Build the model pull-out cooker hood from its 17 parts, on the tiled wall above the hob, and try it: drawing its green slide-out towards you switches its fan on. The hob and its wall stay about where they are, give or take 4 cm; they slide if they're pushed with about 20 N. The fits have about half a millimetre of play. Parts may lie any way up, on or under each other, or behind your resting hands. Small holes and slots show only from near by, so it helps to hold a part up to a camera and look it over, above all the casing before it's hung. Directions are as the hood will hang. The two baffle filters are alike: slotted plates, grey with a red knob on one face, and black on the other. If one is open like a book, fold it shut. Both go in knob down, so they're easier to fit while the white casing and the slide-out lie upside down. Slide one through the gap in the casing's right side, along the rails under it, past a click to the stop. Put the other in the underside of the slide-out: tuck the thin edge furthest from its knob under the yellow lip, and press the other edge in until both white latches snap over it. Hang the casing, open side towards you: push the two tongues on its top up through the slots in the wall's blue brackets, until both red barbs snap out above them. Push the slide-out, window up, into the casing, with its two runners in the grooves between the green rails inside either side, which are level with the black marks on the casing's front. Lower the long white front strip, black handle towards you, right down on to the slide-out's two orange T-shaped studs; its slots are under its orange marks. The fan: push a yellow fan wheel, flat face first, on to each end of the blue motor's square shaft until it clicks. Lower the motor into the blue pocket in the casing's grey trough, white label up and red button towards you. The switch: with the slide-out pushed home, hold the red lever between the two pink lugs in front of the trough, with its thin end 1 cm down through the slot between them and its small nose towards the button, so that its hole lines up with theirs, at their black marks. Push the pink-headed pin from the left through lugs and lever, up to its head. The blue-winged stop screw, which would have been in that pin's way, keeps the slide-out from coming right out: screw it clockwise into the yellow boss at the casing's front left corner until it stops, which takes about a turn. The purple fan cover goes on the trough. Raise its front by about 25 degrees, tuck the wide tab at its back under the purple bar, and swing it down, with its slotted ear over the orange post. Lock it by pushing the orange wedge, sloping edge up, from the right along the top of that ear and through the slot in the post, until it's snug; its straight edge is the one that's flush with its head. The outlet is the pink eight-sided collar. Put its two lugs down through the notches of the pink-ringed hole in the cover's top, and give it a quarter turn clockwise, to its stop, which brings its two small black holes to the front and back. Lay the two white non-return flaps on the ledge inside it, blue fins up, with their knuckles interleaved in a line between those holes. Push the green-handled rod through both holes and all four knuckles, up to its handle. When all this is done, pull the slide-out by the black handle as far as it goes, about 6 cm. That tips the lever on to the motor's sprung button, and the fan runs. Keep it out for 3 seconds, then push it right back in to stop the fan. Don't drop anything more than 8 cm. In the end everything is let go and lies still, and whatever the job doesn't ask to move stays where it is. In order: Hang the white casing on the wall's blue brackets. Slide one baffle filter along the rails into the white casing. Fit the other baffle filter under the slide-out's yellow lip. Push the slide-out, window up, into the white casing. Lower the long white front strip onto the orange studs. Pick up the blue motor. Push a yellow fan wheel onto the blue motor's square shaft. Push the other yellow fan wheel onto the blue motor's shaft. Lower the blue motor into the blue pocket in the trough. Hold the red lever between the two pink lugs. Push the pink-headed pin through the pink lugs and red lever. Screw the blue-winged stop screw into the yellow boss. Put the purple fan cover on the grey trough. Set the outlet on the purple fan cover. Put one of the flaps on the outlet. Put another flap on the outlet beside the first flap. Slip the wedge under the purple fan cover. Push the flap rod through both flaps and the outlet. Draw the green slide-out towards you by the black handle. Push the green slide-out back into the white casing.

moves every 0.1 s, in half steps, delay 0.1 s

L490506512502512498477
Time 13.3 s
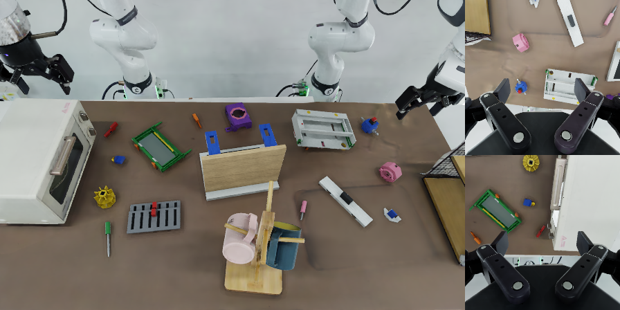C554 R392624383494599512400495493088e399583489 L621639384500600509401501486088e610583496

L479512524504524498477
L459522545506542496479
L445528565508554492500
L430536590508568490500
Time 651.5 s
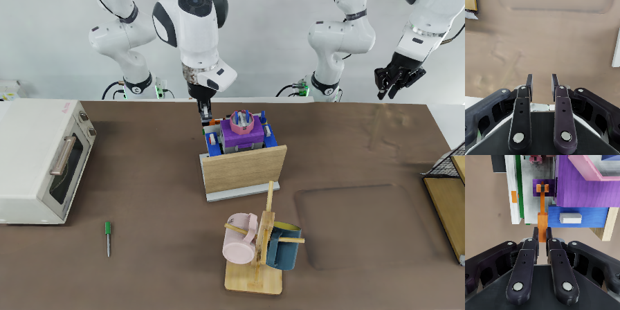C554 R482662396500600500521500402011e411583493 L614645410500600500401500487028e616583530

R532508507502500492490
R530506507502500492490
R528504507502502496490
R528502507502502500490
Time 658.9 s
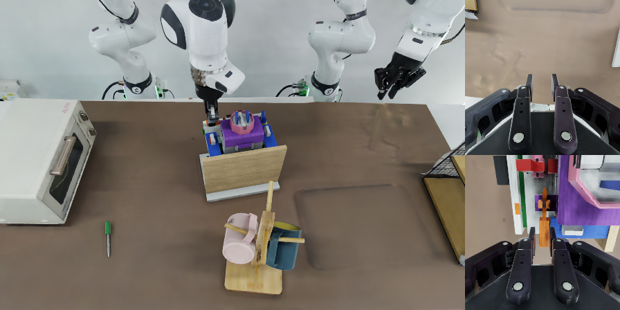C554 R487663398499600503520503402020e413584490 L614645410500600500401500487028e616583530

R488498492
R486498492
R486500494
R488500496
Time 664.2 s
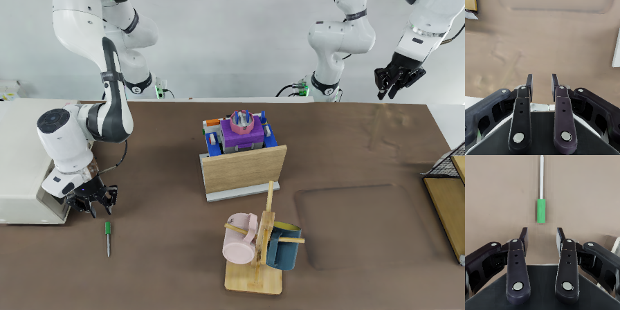C554 R405709344503598480404498474040e404594464 L614645410500600500401500487028e616583530

R504508482502504496500
R502508486
R500506492
hold
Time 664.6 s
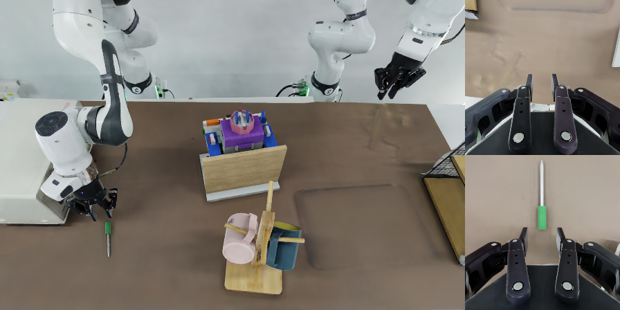C554 R406710342505598480403500476040e404596462 L614645410500600500401500487028e616583530

R500498504
R500496506
R500496506
R500496506
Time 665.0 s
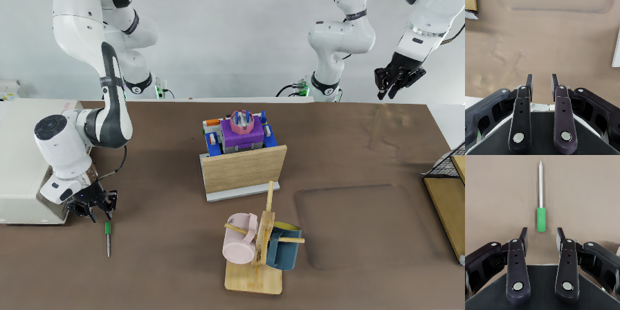C554 R405710341505598481403500476040e405596461 L614645410500600500401500487028e616583530

R500496506
R502496506
R502496506
R502496506
R502496506
R502512504
R502528502
R504540500
R504548496
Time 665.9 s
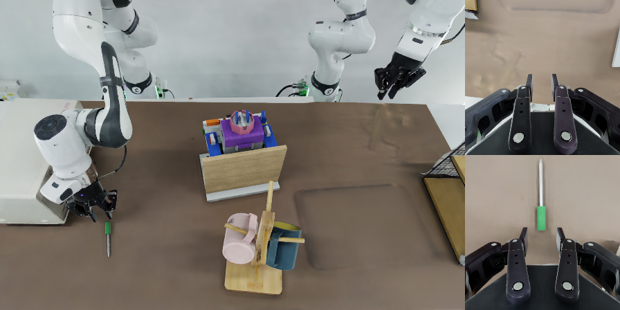C554 R405711342505598482403500476040e405597461 L614645410500600500401500487028e616583530

R504550488
R504550480
R505546478
R505542478
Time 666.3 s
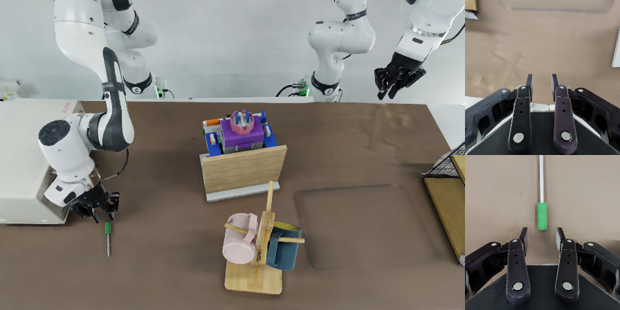C554 R406716343505598483403501477040e405598459 L614645410500600500401500487028e616583530

R505532478494498500500
R503522478494498500500
R502516480494496500500
R502512480494496500500
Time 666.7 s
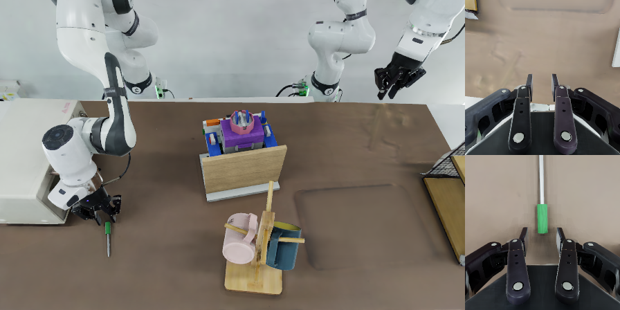C554 R406719342504598483403500477040e405599458 L614645410500600500401500487028e616583530

R502512482
R502512482
R502512486
R500512490
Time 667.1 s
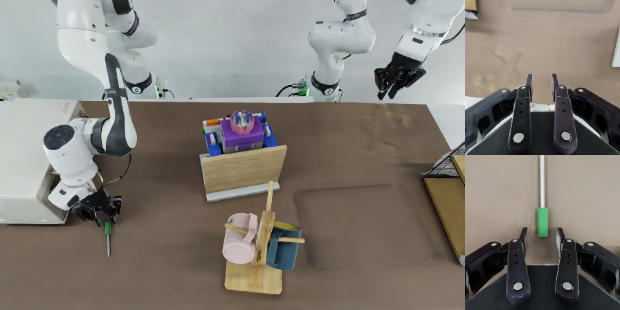C554 R406719341505598481403500476040e405599457 L614645410500600500401500487028e616583530

R498506492
R498500494
R498496496
R500496498
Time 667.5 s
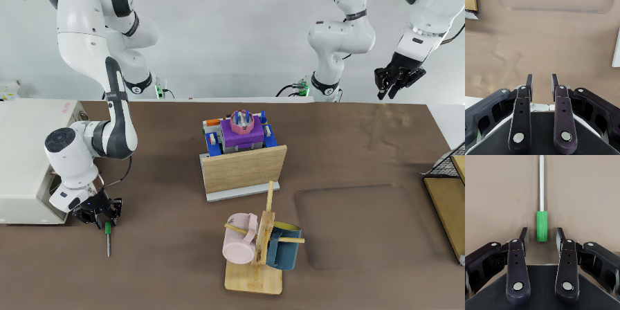C554 R406721340505598480403500475040e405600456 L614645410500600500401500487028e616583530

hold
hold
R502500504
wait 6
R500500504502500500460
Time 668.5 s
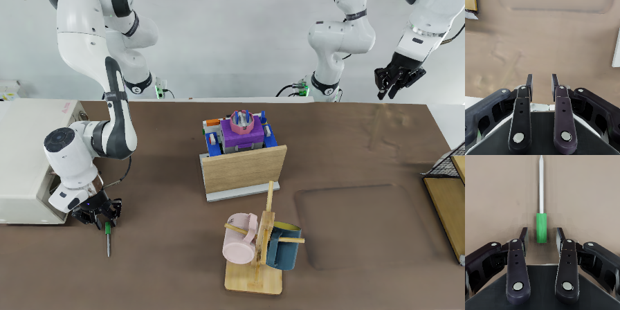C554 R406720339505598480403500475040e405600456 L614645410500600500401500487028e616583530

R500500504502502500460
R500500502502502500462
R500498502500502500478
R500498500500502500488
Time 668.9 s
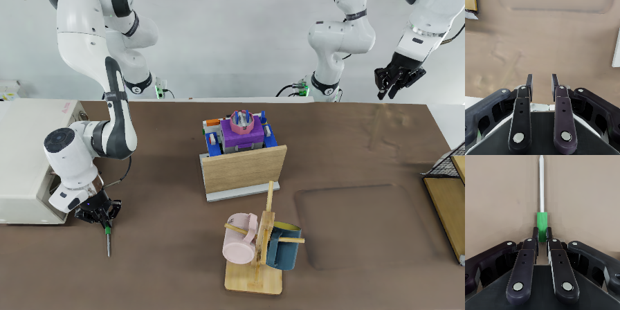C554 R406721340505598481403500475012e405600456 L614645410500600500401500487028e616583530

R500498500500502500488
R500498500500502500488
hold
hold
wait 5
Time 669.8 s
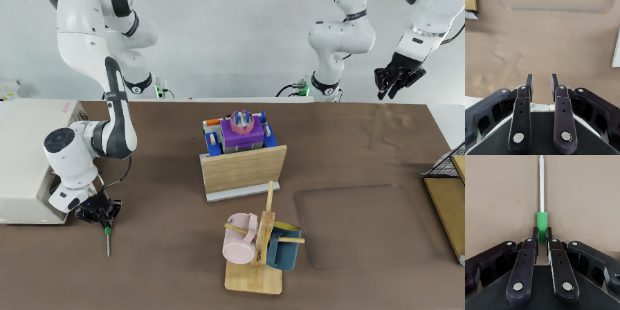C554 R406721340505598481403500476012e405600456 L614645410500600500401500487028e616583530

hold
R500488500
R500478500
R500460502
R500446502
R504420510
